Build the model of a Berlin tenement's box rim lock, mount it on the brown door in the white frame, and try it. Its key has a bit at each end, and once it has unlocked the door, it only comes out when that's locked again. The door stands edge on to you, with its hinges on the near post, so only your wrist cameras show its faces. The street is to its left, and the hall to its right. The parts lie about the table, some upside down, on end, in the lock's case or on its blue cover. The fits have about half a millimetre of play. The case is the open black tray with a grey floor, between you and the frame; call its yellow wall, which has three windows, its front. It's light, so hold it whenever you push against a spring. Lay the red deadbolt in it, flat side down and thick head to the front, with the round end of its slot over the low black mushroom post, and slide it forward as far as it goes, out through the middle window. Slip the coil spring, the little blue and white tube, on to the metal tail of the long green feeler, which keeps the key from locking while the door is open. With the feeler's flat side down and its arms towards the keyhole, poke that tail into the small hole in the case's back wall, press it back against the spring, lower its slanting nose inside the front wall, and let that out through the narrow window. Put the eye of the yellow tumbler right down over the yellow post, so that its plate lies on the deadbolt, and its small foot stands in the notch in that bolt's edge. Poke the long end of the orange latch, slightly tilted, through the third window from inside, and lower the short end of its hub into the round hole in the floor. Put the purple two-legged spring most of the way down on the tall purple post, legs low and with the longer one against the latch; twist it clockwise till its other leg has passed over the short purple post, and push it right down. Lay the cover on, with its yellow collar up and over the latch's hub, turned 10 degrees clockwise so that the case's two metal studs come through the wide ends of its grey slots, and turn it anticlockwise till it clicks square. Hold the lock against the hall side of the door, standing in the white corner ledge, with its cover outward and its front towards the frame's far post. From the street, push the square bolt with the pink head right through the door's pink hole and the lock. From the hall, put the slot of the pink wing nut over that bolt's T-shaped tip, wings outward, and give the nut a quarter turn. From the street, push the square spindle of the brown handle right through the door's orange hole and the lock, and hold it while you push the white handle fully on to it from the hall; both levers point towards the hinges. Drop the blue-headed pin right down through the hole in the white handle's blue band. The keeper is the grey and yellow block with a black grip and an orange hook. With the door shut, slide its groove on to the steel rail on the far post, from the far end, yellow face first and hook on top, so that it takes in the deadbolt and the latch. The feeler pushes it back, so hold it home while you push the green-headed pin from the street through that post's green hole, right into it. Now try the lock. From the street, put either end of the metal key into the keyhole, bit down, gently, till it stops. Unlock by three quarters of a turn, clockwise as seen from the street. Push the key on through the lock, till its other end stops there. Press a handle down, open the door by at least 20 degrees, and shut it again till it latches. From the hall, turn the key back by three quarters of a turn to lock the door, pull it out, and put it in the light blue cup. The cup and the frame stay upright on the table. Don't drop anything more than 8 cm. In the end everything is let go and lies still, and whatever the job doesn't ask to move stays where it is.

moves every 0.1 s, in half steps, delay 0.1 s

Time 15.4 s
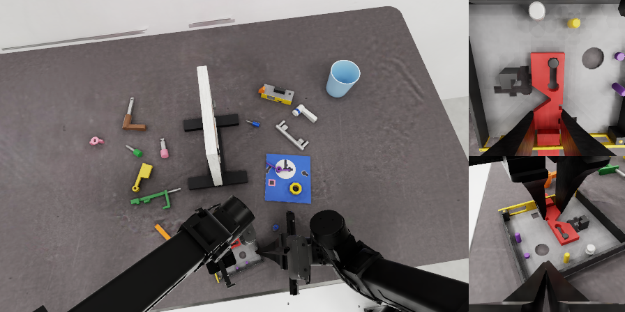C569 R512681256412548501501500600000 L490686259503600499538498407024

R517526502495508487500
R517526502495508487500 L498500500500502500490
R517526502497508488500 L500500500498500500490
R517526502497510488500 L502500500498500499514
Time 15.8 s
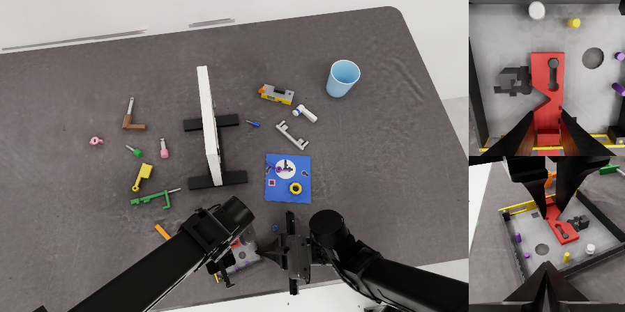C569 R512681256412548500501500600000 L489686259502600499538498407024

R517526502497510486500 L502500500500500498506
R517526502495510487500 L504502501
R519526502495510487500 L508502506
R517526504495510487500 L510500506
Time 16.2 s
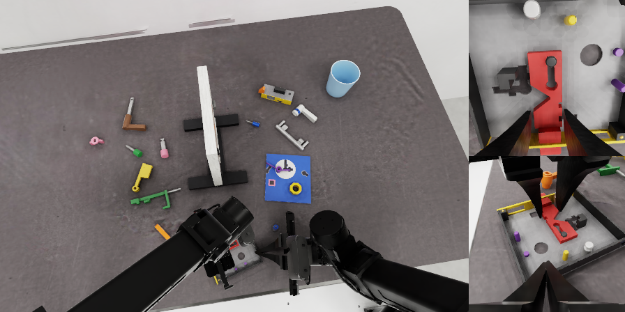C569 R512681256412547501501500600000 L488686258501600497537497407029

R517526504495510487500 L510500506
R517526502495510487500 L510500506
R512512505498506492500 L508474506
R504500509502504500500 L508448506
R501478512505502497514 L478436510497502486492
R499456515508500492507 L450436512492504475492
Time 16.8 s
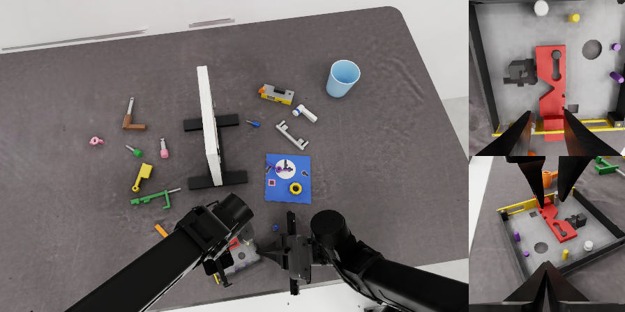C569 R512681256413549502502500600001 L487680259501600498538497407028

R492450525524490473511 L433446512492506467492
R489462531540480453507 L438452507495512462495
R504488526548468437510 L445464518501514463495
R517508518551460430506 L450474531505512464500
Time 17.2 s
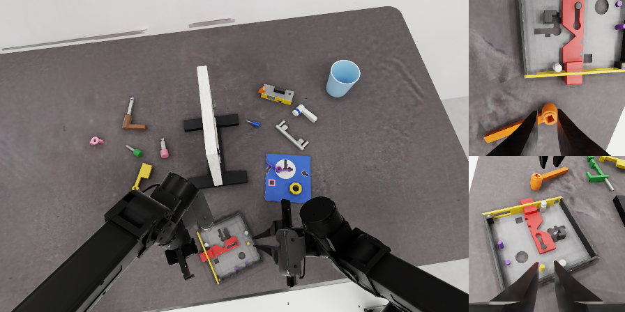C569 R510673262424564506492482598014 L472671262518598493537487408018

R528518512548450426506 L452486547512512466500
R531518511546444429500 L453492559516512465500
R533512510541438432506 L447500569521512468495
R535506510537436433505 L442504574524510471500
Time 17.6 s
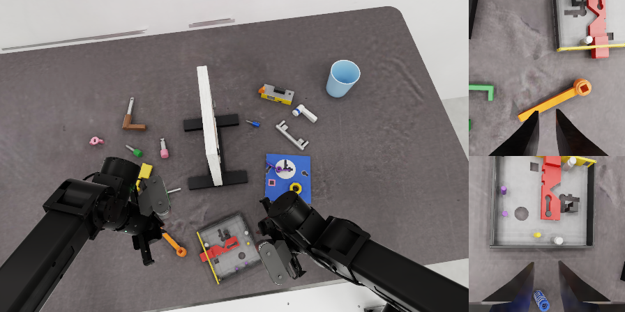C569 R515676264458590509451468581022 L459670270534594497533485407015

R534494512531434435500 L435504572527510475500
R536488512527432434500 L430504569529508476500
R530486511521438441500 L447510554526508481500
R527486508516444449500 L468514545525508484500
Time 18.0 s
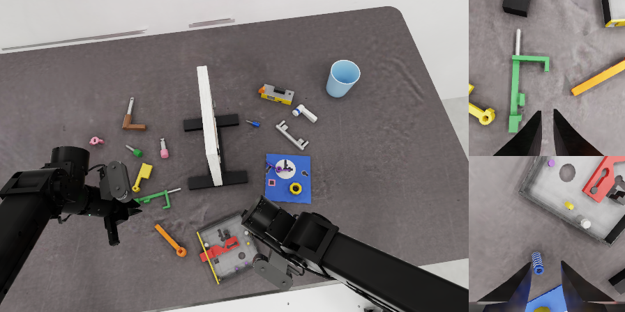C569 R521675267493598518413485547025 L443673281545589507531493405011

R517506510509466469500 L499518531518508487500
R509528510504482484500 L518524522510506491500
R502524508501494496500 L522512515509504494500
R495508505 L517498512507502494500
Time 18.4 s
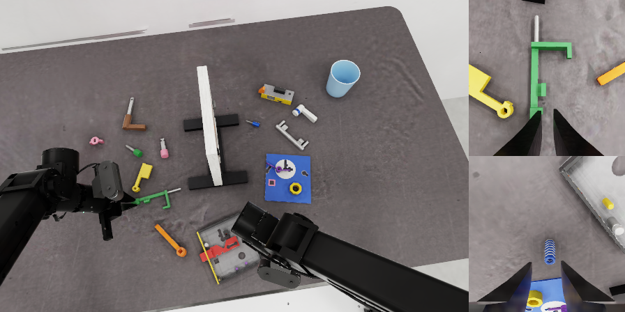C569 R525677269508597523404501528025 L440678285548587511528497404011

R494500501 L513490511507502494500
R494498501 L513488511507502494500
R494498501 L513488511506502492500
R496500499 L511488512506502492500
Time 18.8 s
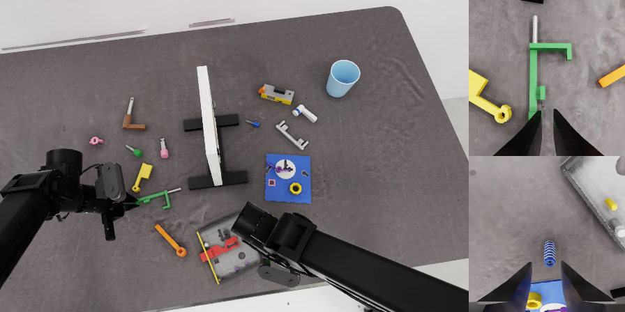C569 R525678269508597523404501528025 L441679285548587512527498404011

R496498499 L509490510505500495500
L505496505
L502498501
L502498500
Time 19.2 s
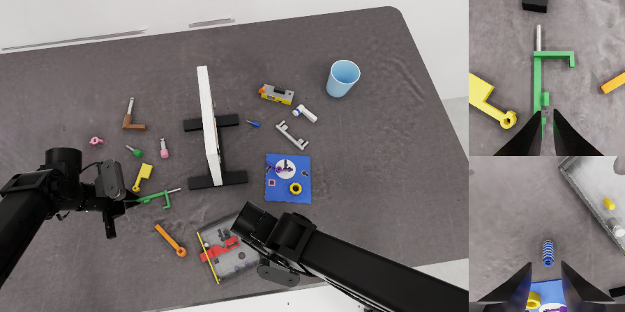C569 R524678269507597523404501527025 L442678286550585513527499404011

hold
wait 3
R501520504 L509516502
R500540508502500500500 L516532506502500500500
R502542510 L516532508
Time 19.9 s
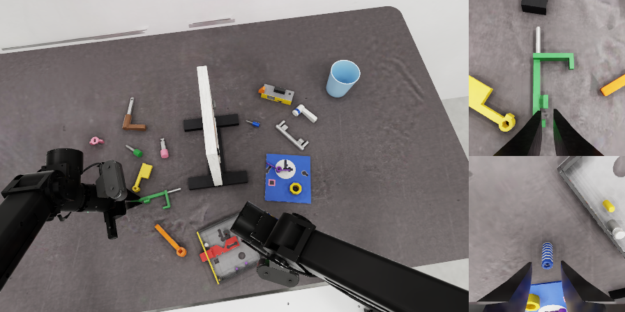C569 R524680269507597523404501527025 L443680286551585514527500404011

R500528510 L512526507
R500516510 L506516507
R502512508 L505514503
R505508505 L502510501
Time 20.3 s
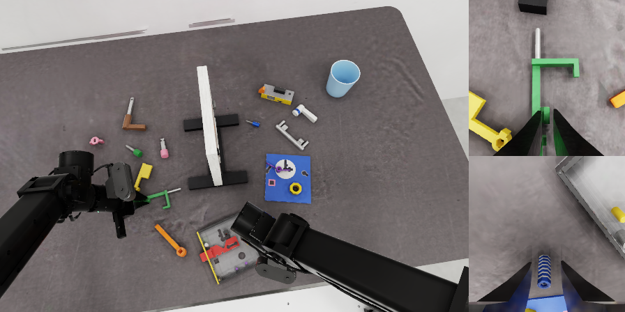C569 R524685270507597523404500527025 L445683287551585515527500404011

R505506503 L500508500
R504504501501500498474 L500506500500500500488
R504502501501500498474 L500504498500500500488
R504502501501500498487
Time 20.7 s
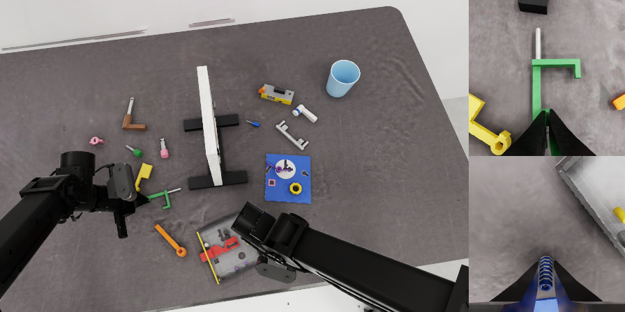C569 R524685271507597524404500527013 L445684287551585515527501404004

R505502503501500498490 L498504499
R502502501501500498490 L498504499
R502502501500500500490 L498504499
hold
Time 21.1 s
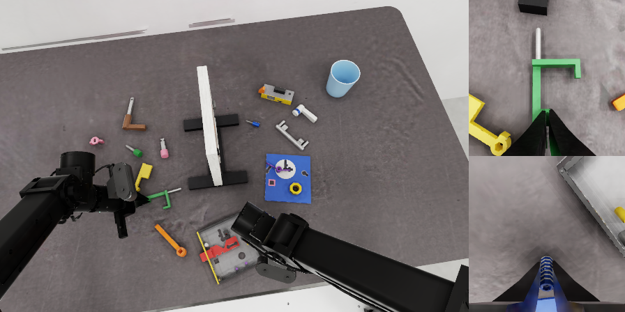C569 R524685271507597524404500527010 L446684287551585515527501404004

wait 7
R502476500 L500476498
R502450500 L500448498
R493452498496522526490 L537430493509508496497
R484472494494544549490 L576428490518516491497
R473484492487556565490 L601432477523522486497
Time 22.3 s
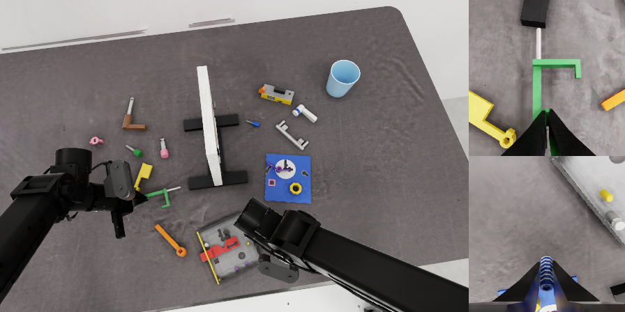C569 R524680271504597524405496531010 L446678287550585516526503404004

R462482495485558572490 L605432474524524482497
R458472498480558577490 L603434468526526479497
R458466498478556578490 L602438461525526477497
R460454497475552580490 L598454453525526477497
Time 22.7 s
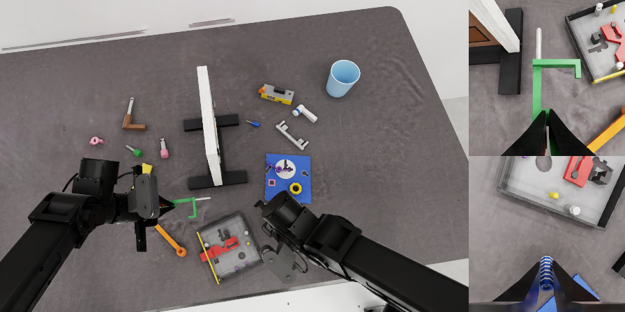C569 R521678269469593519435464567010 L467667280560578518509516402004

R462446497473548581490 L595468450523526476497
R468434494471540583490 L572490459519522479497
R472428488469536584490 L555500472516516482497
R478430485471526575490 L537502483513512486497
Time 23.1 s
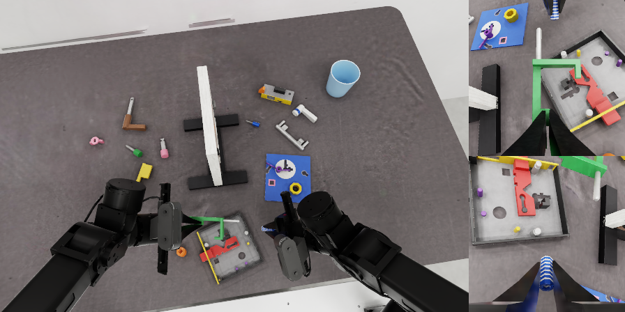C569 R517671268438576520474457586010 L481665271570570517498526403004

R482432486475518566490 L531496484511510487497
R471452493484508543490 L521490493508506490497
R459470500492504527490 L514484499504504493497
R469482501499502515490 L509482502504502493497
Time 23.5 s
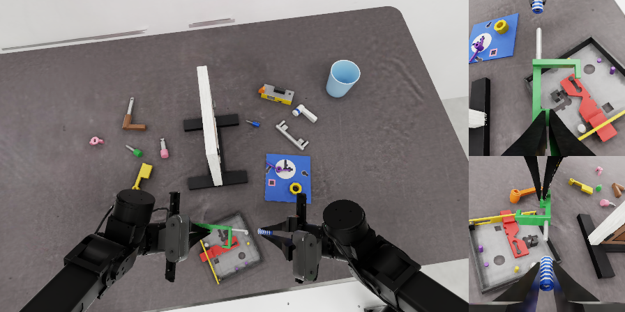C569 R513663265416551519502468595010 L485668267573566517494531405004

R485484506502502508490 L508484500502502493497
R493484506 L508484500502504493497
R495486505 L508482500502504493497
R495486505 L505486503
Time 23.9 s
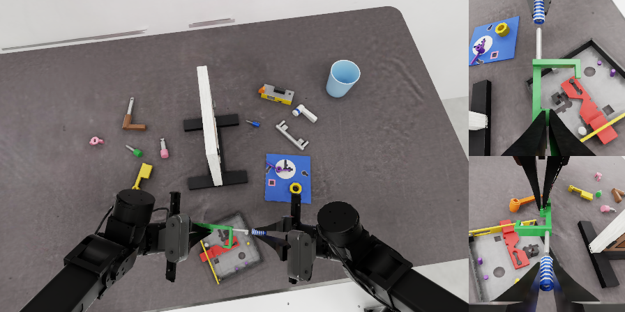C569 R511662265415549519504469595010 L486667267574565517494531405004

R495486503 L502494501
R497488503
R499492502
R499496502
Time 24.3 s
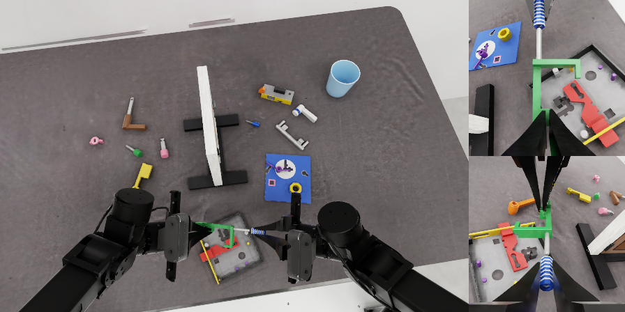C569 R510661265414548520504469595010 L486666267575564516494531405004

hold
hold
hold
hold
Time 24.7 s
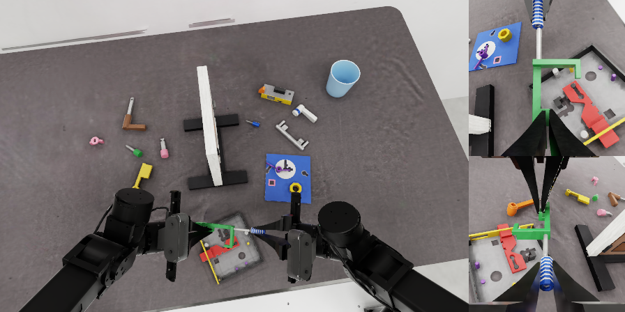C569 R510661266414547520505468595010 L486666267576564516494532405004

R500498498502500501508
R499498496
R495502497
R489506499
R492506500
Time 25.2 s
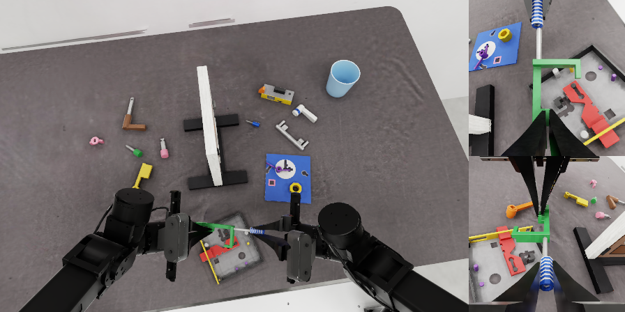C569 R509660266414546520505467594011 L486666267576563516494532405004

R490504500
R486504501
R488502503
R488502503
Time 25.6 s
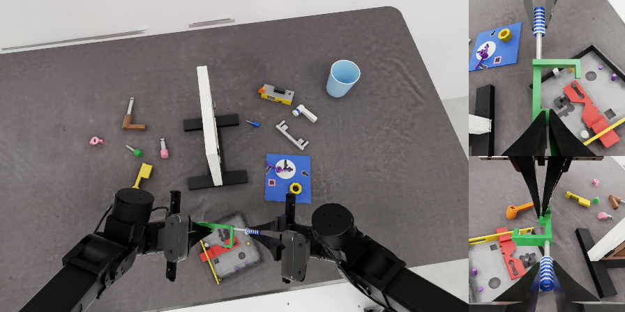C569 R507661266414546520505467594011 L486666267576563516494532405004

R486504501
R488504501
R488504503
R486504501
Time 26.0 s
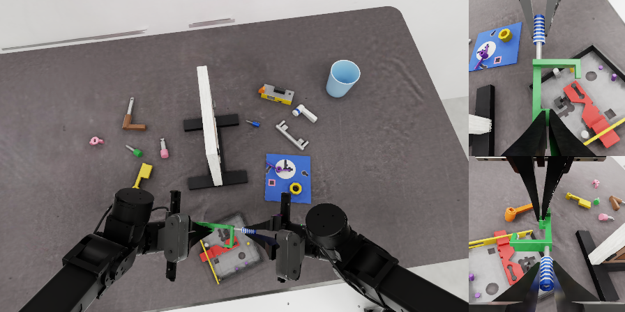C569 R505662266414546520505467594011 L486666267576563516494532405004

R488504503
R488504503
R486504501
R488504501
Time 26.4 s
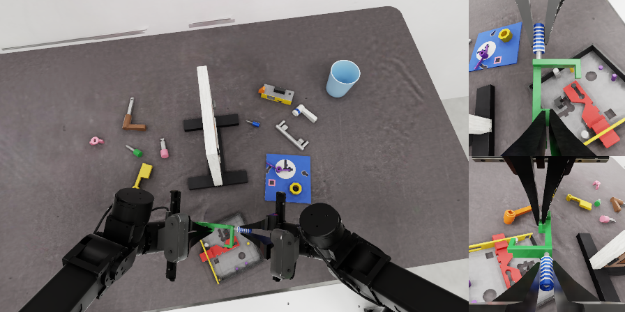C569 R503662266414546520505467594011 L486666267576563516494532405004

R492502502
hold
hold
hold
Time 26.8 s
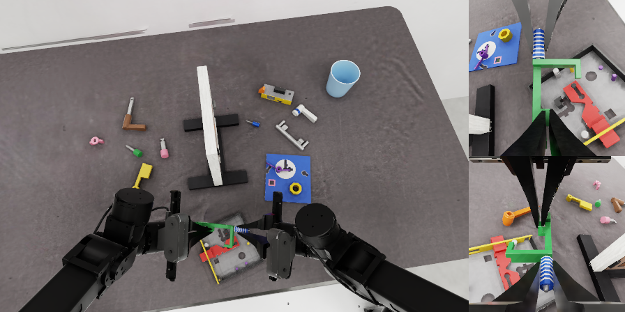C569 R501663267414546520505467594011 L486666267576563516494532405004

hold
R500500500500500500490
hold
R500500500500500500514
R500500500500500500508
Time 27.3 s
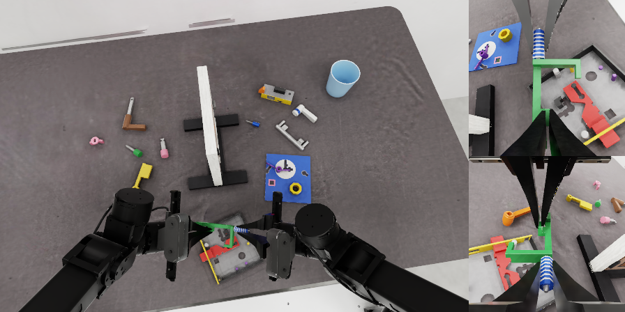C569 R501663267414546520505467594011 L486666267576563516494532405004

R500500500500500500505
hold
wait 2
R514492497
R527486493
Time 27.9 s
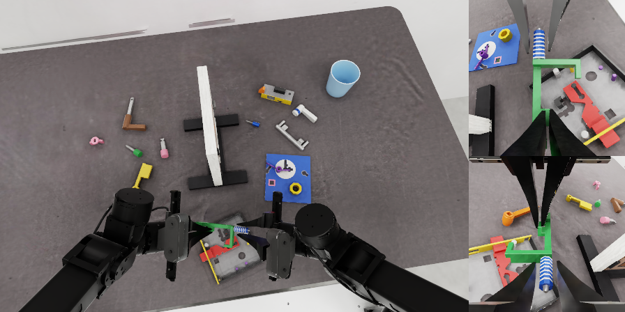C569 R501663267414546520505467594018 L486666267576563516494532405004

R534486489
R536488487
R524496488 L500506498488488509496
R510502491 L501514498474476519496
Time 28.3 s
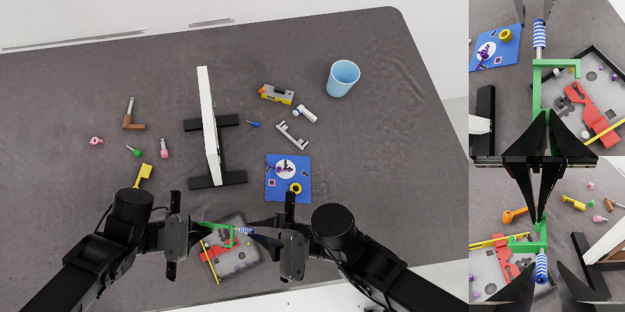C569 R507658266414545522506467594018 L487666267575564516494531405004

R502506493 L495522497462460530496
R503504495 L488528495456448538496
R499534496484494500492 L482526492457440544496
R496564499469490499492 L477522489460436547496
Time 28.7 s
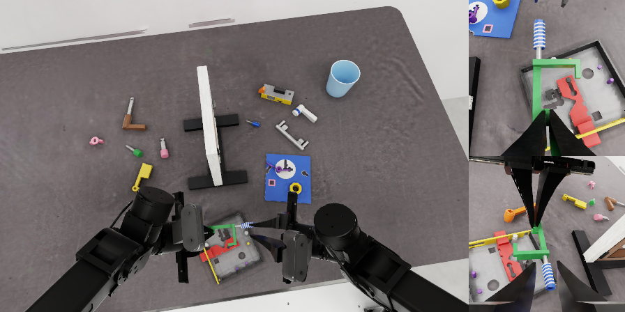C569 R508659266414546522506467594018 L487668266562577516509513401004

R497580497457490502485 L478520493470444545496
R499578494454490507488 L481518497478454543496
R499564494468492506500 L494522508483472539496
R498550492485494506500 L504526516486486536496
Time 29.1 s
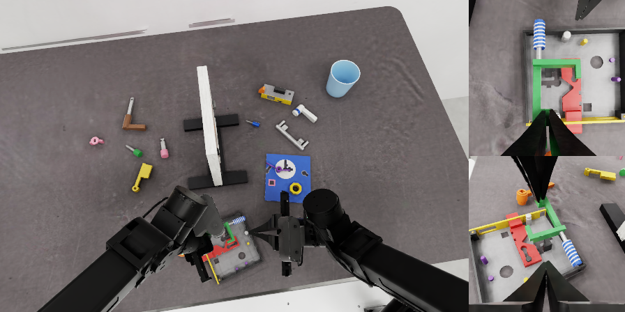C569 R508675266413550504501494600000 L486672265530595513540500408004

R499524494495496505500 L502520510491494523496
R500506498 L492510502497496511496
L484508496498498509496
L485508498498498509496
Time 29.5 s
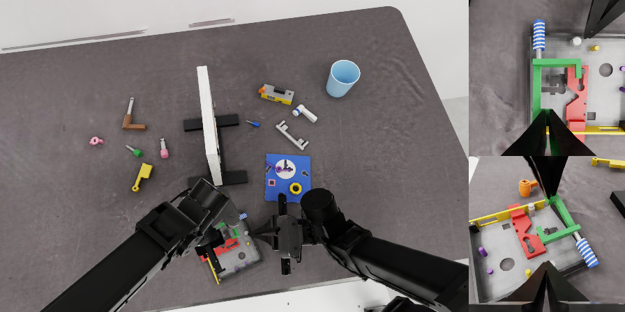C569 R508679266412548501500498600000 L488674267521597510543500410004

R501500496 L485508498498498509496
L487508497498498507496
L487508497499498506496
L489506499
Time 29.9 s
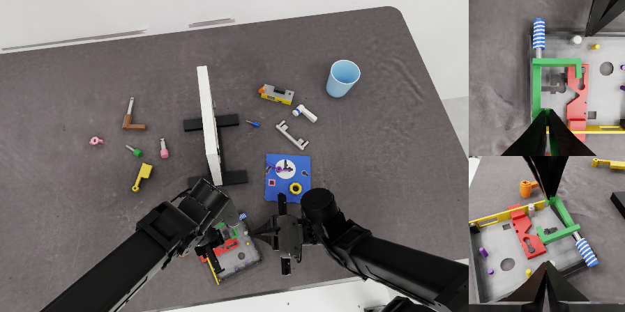C569 R508679265412548500499498600000 L487674267520598509543500410004

L494502499
hold
hold
hold
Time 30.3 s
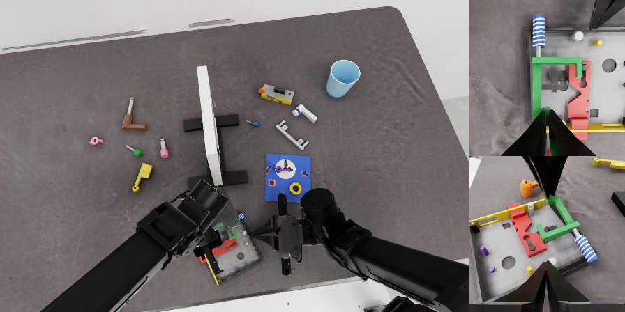C569 R508679265412548500499499600000 L486675267518598509543500410004

R498506499 L494500499496496509496
R494510499500498498500 L488502495490492519496
R492512500501496498500 L488502495494492516496
R492510500502494500500 L491504496496496509496
R500514498501496498500 L495502497
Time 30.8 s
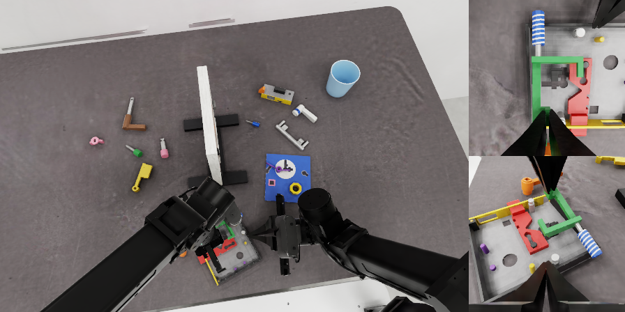C569 R507681265413548498498500600000 L485675266510599506546500411004

R503514497501500494500
R508520498498504492500
R512524497497504488500
R512524497495504489500
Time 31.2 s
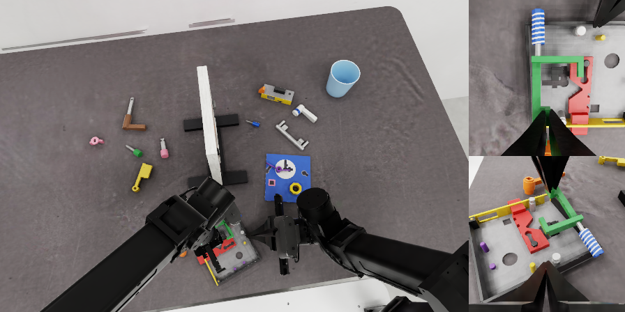C569 R506681265412548497496498600000 L485675266509599505547500412004

R513528495495506487500
R517534494494506485500
R517534496494508485500
R517534496492508485500
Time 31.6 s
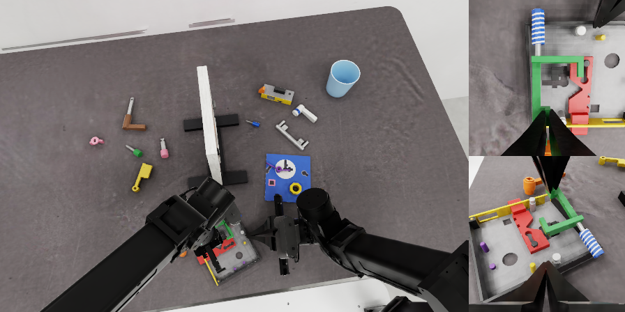C569 R506681265412548497496498600000 L485675266509599505547500412004

R517534496492508485500
R517534496492508483500
R517534496494508483500
R517534496494508483500
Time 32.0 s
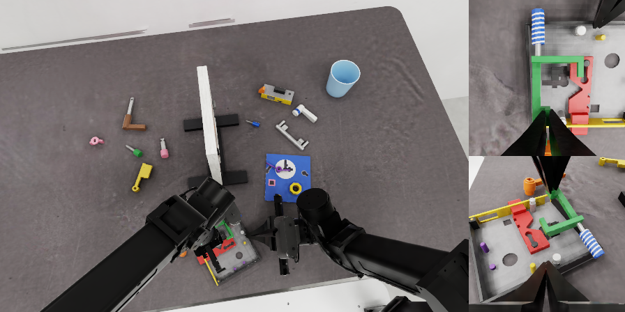C569 R506681265412547497496498600000 L485675266509599505547500412004

R517534496494508483500
R520534497494508483500
R520534497494508483500
R517534496494508483500
R517534496494508483500 L500486500
R519534495494508483500 L500472500
R519534495494508483500 L495478497503498497496
R517534496494508483500 L496488499507496494496
R517534496492508483500 L494492499506496492496
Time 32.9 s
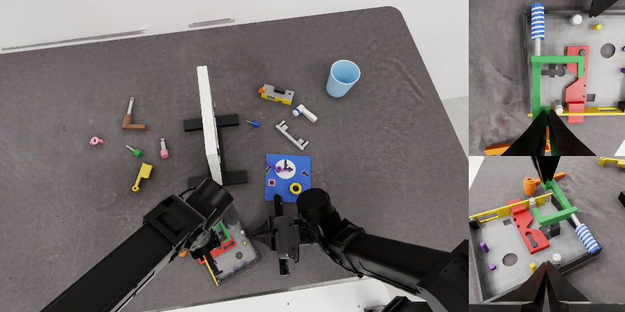C569 R506681265412547497496498600000 L483673264507600503547500412004

R519534495492508483500 L497494505508494490496
R519534495494506483500 L499494504508494490496
R517534496494506483500 L501492504508496490496
R517534496494508483500 L503492505508498490496
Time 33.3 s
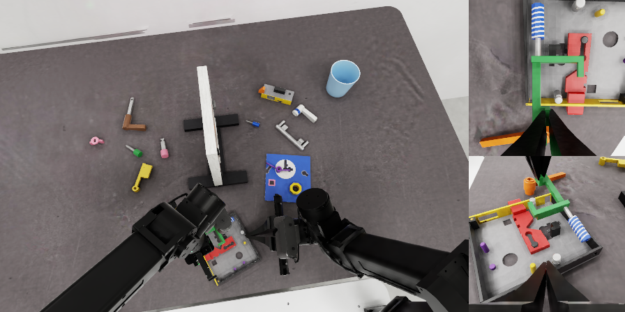C569 R506681265412547497496498600000 L480673262507600504550500413004

R519534495494508485500 L508492508506498490496
R519534495494508485500 L511492510506498490496
R517534496492508483500 L513490511506500492496
R517534496492508483500 L511490512506500492496
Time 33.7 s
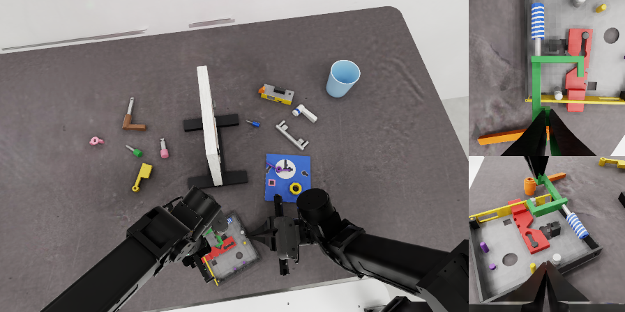C569 R506681265412547497496498600000 L479674262508599505551500414004

R519534495492508483500 L511490512504500493496
R519534495492508483500 L513490511504500493496
R517534496492508483500 L510492508505500495496
R517534496492508483500 L505496505
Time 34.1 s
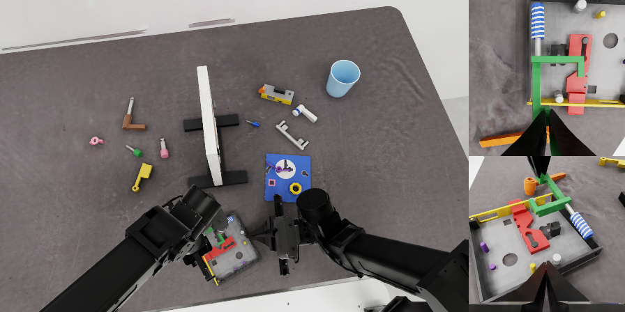C569 R506681265412547497496498600000 L480673263510599506551500414004

R519534495492508483500 L502498501
R519534495492508483500
R519534495492508483500
R517534496492508483500 L505500503494500508496
R517534496492508483500 L508500506488498517496
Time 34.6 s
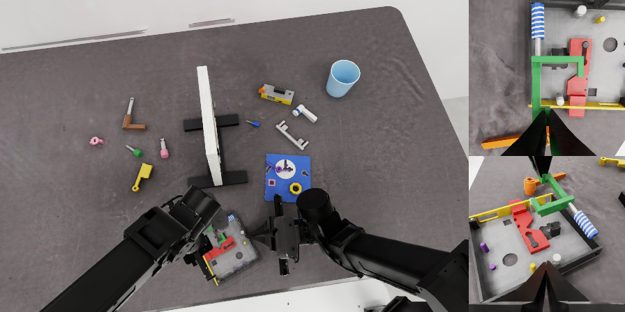C569 R506681265412547497496498600000 L480672263511599507551501414004

R519534495494508483500 L505508505486500520496
R519534495494508483500 L498514500490500517496
R519534495494508483500 L497514503493500514496
R519534495494508483500 L497510503496500509496
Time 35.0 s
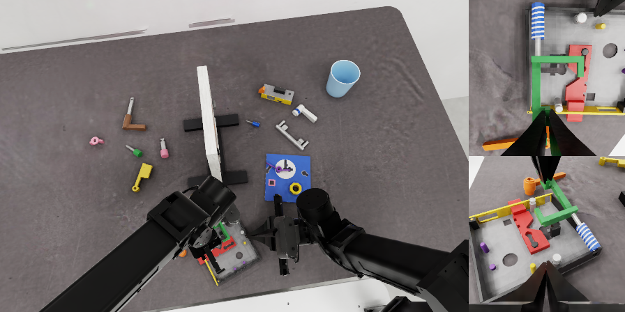C569 R506681265412547497496498600000 L483673264504600501550499414004

R519534495492508483500 L492510500498500507496
R519534495492508483500 L491508496498500507496
R519534495492506483500 L491508496498500507496
R517534496492506483500 L491508496498500507496
